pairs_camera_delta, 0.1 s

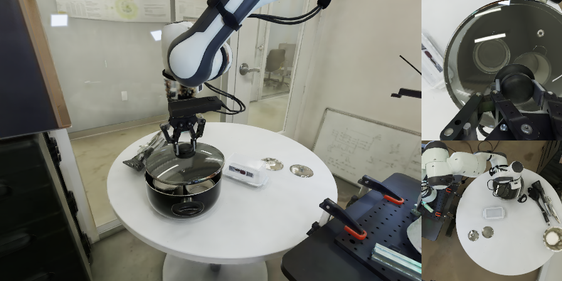R -79 28 668, 1 91 42, -91 18 -38, 48. Camera 502, 3 -89 -45

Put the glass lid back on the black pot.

position x=+0 y=-7 z=-16 rotation rx=+1.2 ry=-0.7 rz=+1.5 grip=-41
